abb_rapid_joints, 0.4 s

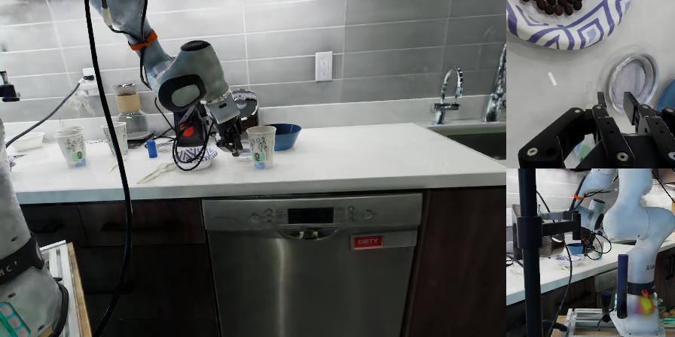R joints 20 15 3 -134 34 176 48, 583 214 47, 40 24 -89, 75 47 46, 28. Camera 132 -555 314, 52 78 -35, 82 -57 -7
MoveAbsJ [20.3,15.4,3.0,-133.8,34.3,175.9,47.9], vmax, fine, tool0;
g_MoveTo 27.9;

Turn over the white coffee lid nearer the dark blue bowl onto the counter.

MoveAbsJ [19.3,16.4,4.3,-133.0,35.3,176.3,46.9], vmax, fine, tool0;
g_MoveTo 27.6;
